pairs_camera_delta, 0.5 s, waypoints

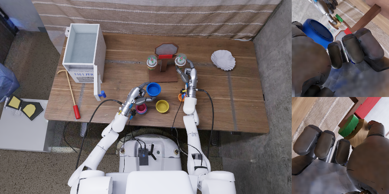R 212 -201 1187, -70 -66 27, -71 62 -32, 53, tips -54 -134 234, -56 -199 235, -22 -142 136, 2 -144 130, 17 -149 127. L 44 -29 1101, 98 -5 20, -12 -92 37, 64, tips -79 134 216, -81 212 217, -40 149 120, -16 154 117, 1 158 112. Camera 1221, 1 -38 -93

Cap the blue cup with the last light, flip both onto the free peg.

R: position x=+1 y=+3 z=+8 rotation rx=+0.2 ry=+0.1 rz=+0.0 grip=-17 thumb thumb_x=+0 thumb_y=+0 thumb_z=+0 index index_x=+0 index_y=+0 index_z=+0 middle middle_x=+0 middle_y=+0 middle_z=+0 little little_x=+0 little_y=+0 little_z=+0 | L: grip=-17 thumb thumb_x=+0 thumb_y=+0 thumb_z=+0 index index_x=+0 index_y=+0 index_z=+0 little little_x=+0 little_y=+0 little_z=+0
